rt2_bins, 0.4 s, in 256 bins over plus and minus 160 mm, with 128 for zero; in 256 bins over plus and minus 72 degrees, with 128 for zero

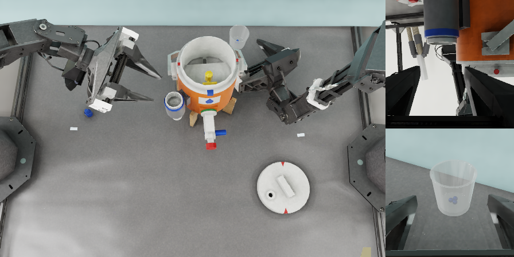R 289 -136 47, 88 45 -16, 46 -89 1, 65. L 110 74 206, -21 -84 -51, 96 -27 6, 41. Camera -145 -12 810, 28 1 -96, 2 -100 0

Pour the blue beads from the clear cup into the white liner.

0 149 138 123 128 128 128 2 128 128 128 128 128 128 96
